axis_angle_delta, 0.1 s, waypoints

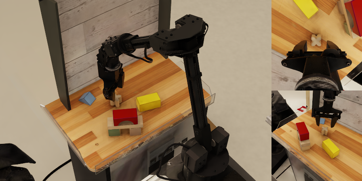R 317 14 56, 0 -1 -100, -50 86 -1, 42. Camera -355 455 966, 53 -40 -75, -62 -79 -1

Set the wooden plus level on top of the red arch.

position: -0.1 -0.2 -0.1; rotation: 0.02 0.25 -0.97 0.5; gripper: 4.5
